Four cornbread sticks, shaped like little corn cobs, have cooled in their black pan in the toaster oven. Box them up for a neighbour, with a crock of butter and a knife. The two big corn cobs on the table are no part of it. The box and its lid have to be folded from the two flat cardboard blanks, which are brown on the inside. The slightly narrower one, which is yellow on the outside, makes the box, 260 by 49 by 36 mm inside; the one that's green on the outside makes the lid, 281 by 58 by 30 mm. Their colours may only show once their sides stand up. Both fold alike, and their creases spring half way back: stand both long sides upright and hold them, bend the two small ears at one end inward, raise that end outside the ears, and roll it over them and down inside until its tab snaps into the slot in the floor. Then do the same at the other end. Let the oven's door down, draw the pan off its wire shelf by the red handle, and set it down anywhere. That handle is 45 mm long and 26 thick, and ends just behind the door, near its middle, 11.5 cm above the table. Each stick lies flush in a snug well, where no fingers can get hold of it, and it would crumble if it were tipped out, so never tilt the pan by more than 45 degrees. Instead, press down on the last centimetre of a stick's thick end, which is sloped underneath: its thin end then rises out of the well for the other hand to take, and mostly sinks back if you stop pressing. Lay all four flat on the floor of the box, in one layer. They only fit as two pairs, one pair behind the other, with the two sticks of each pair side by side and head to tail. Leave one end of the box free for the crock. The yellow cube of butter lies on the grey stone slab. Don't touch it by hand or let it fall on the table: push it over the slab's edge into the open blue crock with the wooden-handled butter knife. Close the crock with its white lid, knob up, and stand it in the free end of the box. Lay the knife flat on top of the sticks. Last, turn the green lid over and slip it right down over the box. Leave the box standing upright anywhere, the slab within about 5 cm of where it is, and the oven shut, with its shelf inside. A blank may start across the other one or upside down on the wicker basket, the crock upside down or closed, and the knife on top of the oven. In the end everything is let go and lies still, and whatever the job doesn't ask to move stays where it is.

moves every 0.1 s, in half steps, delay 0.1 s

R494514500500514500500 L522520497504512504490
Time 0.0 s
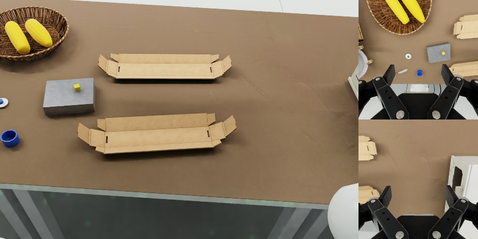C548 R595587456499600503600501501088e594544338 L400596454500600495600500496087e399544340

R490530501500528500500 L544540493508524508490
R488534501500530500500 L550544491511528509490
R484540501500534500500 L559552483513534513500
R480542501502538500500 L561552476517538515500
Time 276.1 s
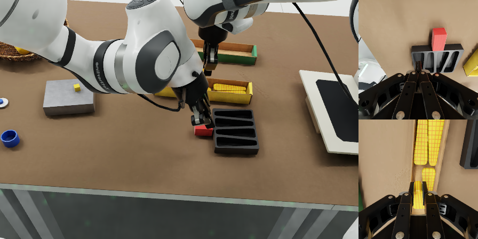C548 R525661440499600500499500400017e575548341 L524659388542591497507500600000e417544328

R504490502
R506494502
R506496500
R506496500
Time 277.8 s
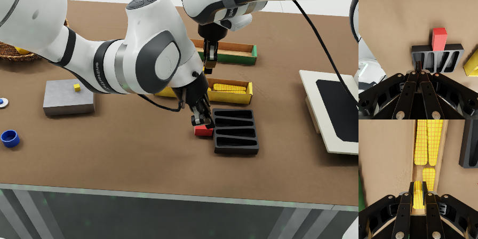C548 R525660440500600500497500400017e575548342 L524659388542591497507501600000e417544328

R498544502
R498540504
R498536502
R500534500
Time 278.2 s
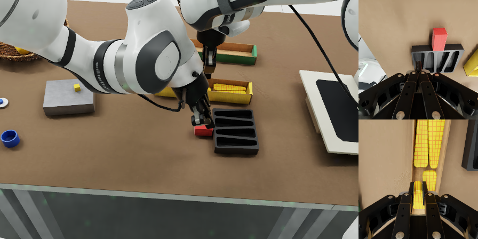C548 R525665440501600499497499400017e574549344 L524659388542591497507501600000e417544328

R500526500
R500518500
R500510500
R498508500
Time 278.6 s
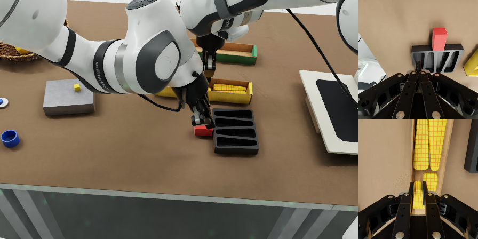C548 R525668440502600499497499400017e573550345 L524659388542591497507501600000e417544328

R500506498502498502514
R500506498502498502511
R500506498502498502511
R500504498
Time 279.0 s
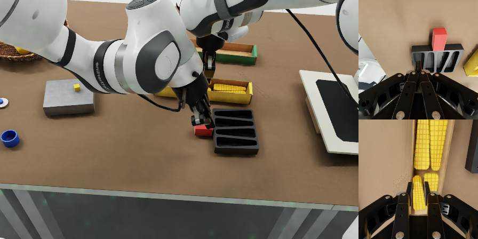C548 R525668440501600499497499400026e573550345 L524659388542591497507501600000e417544328

R500504498
R502504498
R502504498
R502504498
R502504498
R502504498
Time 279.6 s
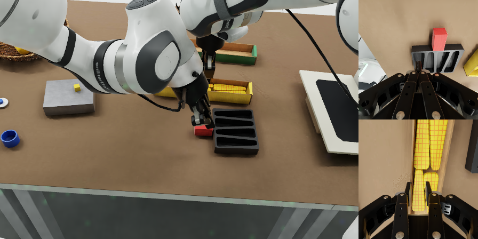C548 R525668440501600499497499400027e573550345 L524659388542591497507501600000e417544328

R502504498
R508458498
R512410497
R538374498
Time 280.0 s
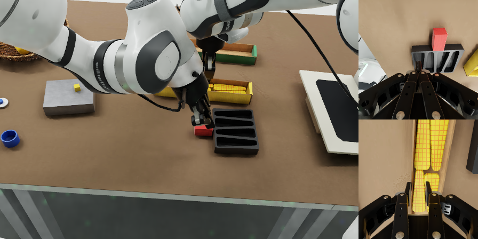C548 R525667441501600500497500400027e574549344 L524659388542591497507501600000e417544328

R562352494
R556386493
R540430492
R520470491
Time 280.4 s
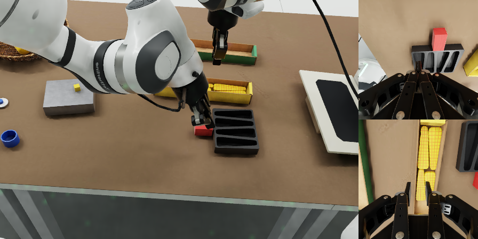C548 R531650441500600502497502400027e579545338 L524659388542591497507501600000e417544328

R508496492
R506502492
R506502494
R504500494
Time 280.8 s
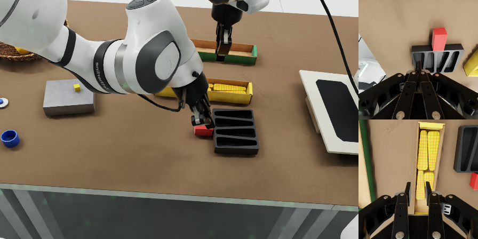C548 R532648441499600501497501400027e580544336 L524659388542591497507501600000e417544328

R504500494
R504500494
R504500494
R504500496
R504498496
R504498496
R502498498
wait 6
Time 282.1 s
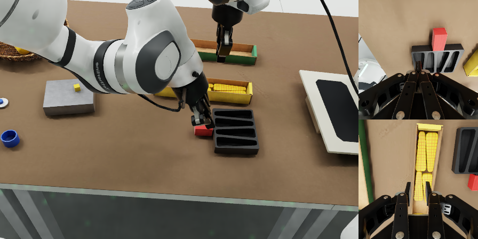C548 R533648440500600500498500400027e580544336 L524659388542591497507501600000e417544328

R500496502
R498496502
hold
hold
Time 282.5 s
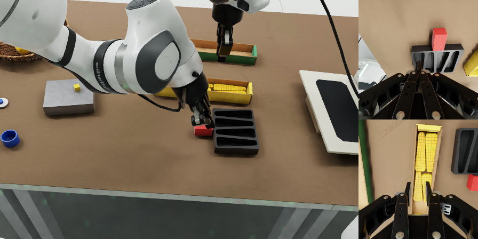C548 R533648440500600500498500400027e580544336 L524659388542591497507501600000e417544328

hold
R516502503499500490493 L474486501502504500500
R534504504499500480493 L448472501504508502500
R546504505500502472493 L422460498504512504500
R532506506501504478500 L426462494502512504500
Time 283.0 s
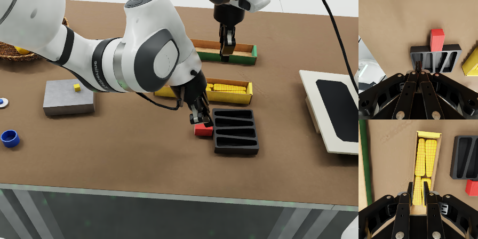C548 R536648440506600500500500400020e580545336 L522658389542591497508500600000e416543327

R530506506501504478500 L411468489504520504514
R534508504501504476500 L403480486506526506508
R542508506500504472500 L389490484506532506508
R532508506501504478500 L409494485504526506500
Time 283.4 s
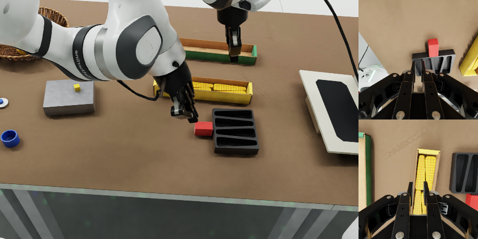C548 R543648440519598500500500400020e579545337 L512655390539592496516498599010e411542320

R532508506501504476494 L407494485506528506506
R536506506501504474494 L403492486506532506506
R542506506502504470494 L393494486508536508505
R530506506501504478500 L409492487506528506500
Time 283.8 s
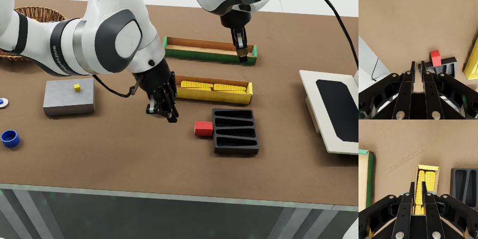C548 R549648440532595500500500400014e578546338 L500655390535593494528496596014e407541315

R530508506501504478500 L407492487506530506506
R534508506501502474500 L403494486506532506506
R542508506502502470500 L393494486508536508506
R530508504503502478500 L411494487506528506500
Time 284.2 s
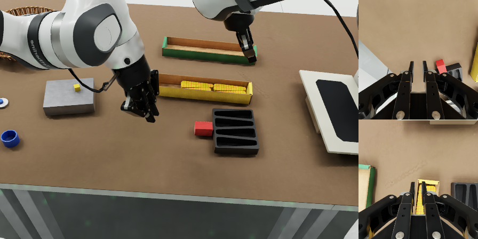C548 R556649440544590500501499400014e576547340 L488655390531595492541494591020e403541310

R530510504503502476493 L409492485506530506506
R534508504503502474493 L407494483506532506506
R542508506502502470493 L395494484508536508505
R530508504501502478500 L415494485506528506500
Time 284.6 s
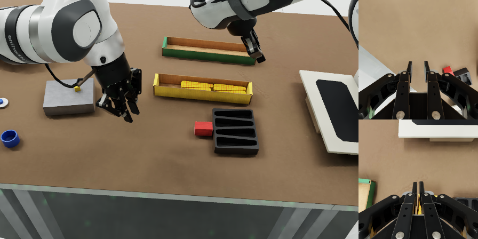C548 R562649440556583500501500400007e574548341 L476655390526596491553493584026e400541305

R530510506501502478500 L413492485506530504505
R534510506503502476500 L409494483506532506506
R540508506502502472500 L397494484506536506505
R530510504503502478500 L415494485504528504500
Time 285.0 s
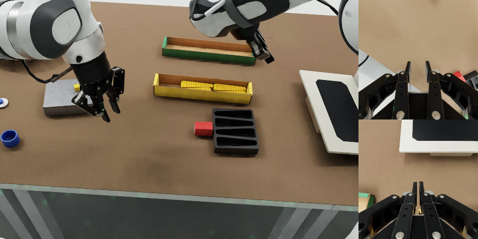C548 R568649441566575500501499400007e573549343 L463655390521597491565493576031e397542301

R530512504501502476493 L415494485506528504506
R534512504503500474493 L411494483506532506506
R540512504502500470493 L401494484506536506506
R530512504503500478500 L419494483504528504500
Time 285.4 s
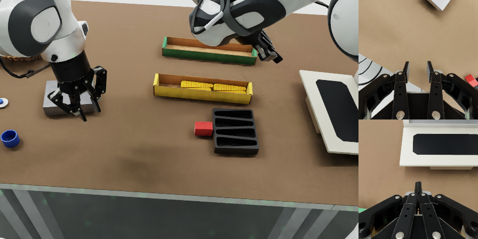C548 R575649441576566500501499400000e571551345 L451655391516598492574493567037e394543296

R534522502501500478500 L417494483506530504506
R540528500501500476500 L413494483506532504506
R548534499500500472500 L401496484506536506505e496522438
R538534498501500478500 L421494483504528504500e499518446
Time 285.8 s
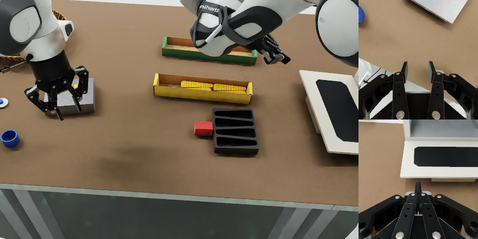C548 R581651442583555501501499400000e568553348 L439654391512599493583494556043e392544291

R530544494501500486500 L419494483504528504506
R526552493502500492500 L415496483506532506506
R526556493502500494500 L403496484506536506506
R520550493 L423496482504528504500
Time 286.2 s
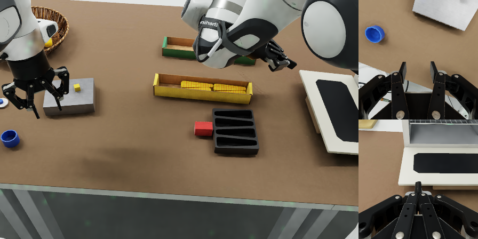C548 R586655442588547500500499400000e566556351 L427654391507600495590496544049e392546287

R518556495 L421496481504530502509
R516562497 L419496481504532504509
R516564497 L415498481504532504508
R514560497 L425498480504528504500
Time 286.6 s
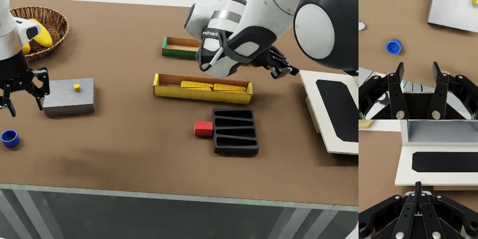C548 R589661442589545499500499400000e565558353 L415654391503600497595498532057e391548282

R510546495 L441510481502524502500
R506534496 L457518480502520502500
R502526496502498506500 L467526484502516500500
R500522498502498506500 L475526487502514500500
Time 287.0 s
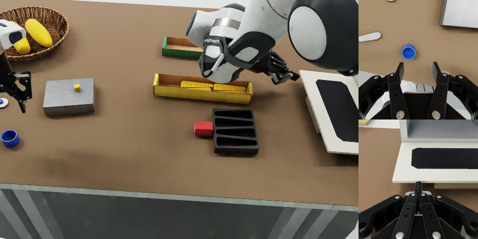C548 R590665441590545500500499400000e564559355 L406655390501600498597500522057e391549279

R500520498502498506500 L479524491502512500500
R500520498502498506500 L482522493502510500500
R500520496502498506500 L482520495502510500500
R500520496502498506500 L482520495502510498500
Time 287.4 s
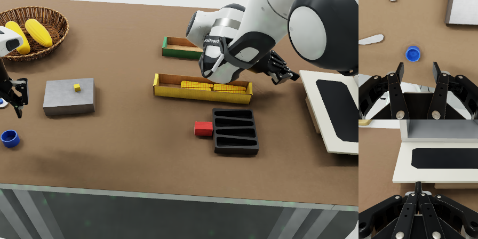C548 R590665442590544500500499400000e564559355 L404658389499600499598501519057e391549279

R500520496502498506500 L482520495502508498500
R500520496500498506500 L484518495502508498500
R500522496500498506500 L488514497502506498500
R502518496 L492510496500506498500
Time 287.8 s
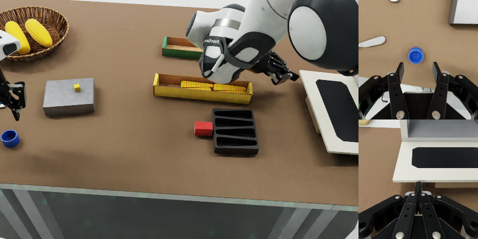C548 R590665442589545500500499400000e564559355 L402660389499600500599501517057e391549279

R502516496 L494506496
R502516496 L494506496
R502516496 L494504496
R502514496 L494506496
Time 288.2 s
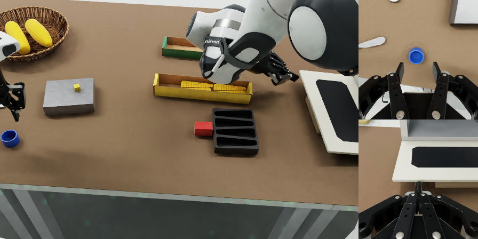C548 R590666442589545500501499400000e564559355 L401661389499600500599501516057e391549279

R502512496 L494506496
R500506498 L494504496
R498504498 L496504496
R496502498 L496506496
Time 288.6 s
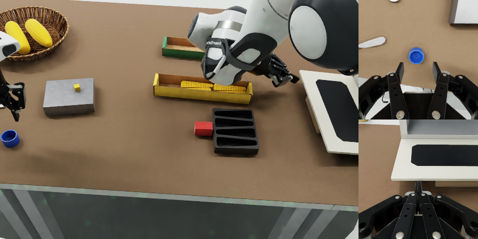C548 R591667441589546500501499400000e564559355 L401661389499600500599501516057e391549279

R496502498 L496504496
R496502498 L496506496
R496502498 L496506496
R496502498 L496504496
R498502498 L496504496
L496504496
L496506496
L496504496
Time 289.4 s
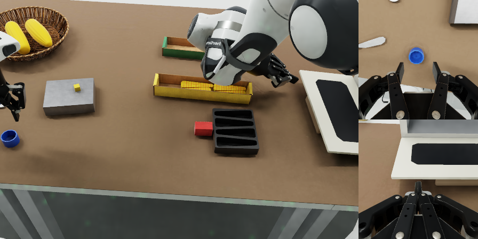C548 R590667441589547500501499400000e564559355 L401661389499600500599501516057e391549279

L496504496
L496504496
L496504496
L498504496
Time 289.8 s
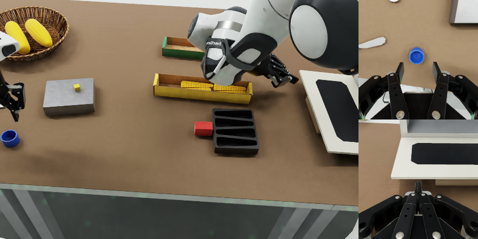C548 R591668441588547500501499400000e564559355 L401661389499600500599501515057e391549279

L498504498
hold
hold
hold
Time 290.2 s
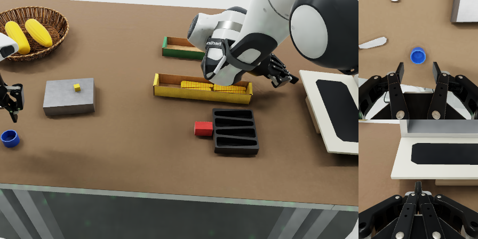C548 R591668441588547500501499400000e564559355 L400661389499600500599501514057e391549279

hold
hold
hold
hold
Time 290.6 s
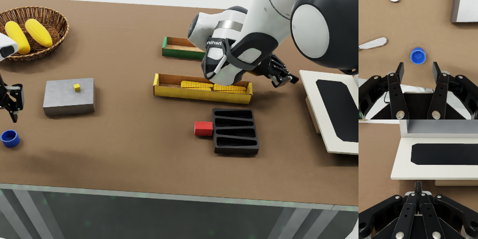C548 R591667441588547501501500400000e565559355 L400661389500600500599500514057e391549279

hold
R502510500 L504500500
R504520498
R506530498
R508536498
R508540500
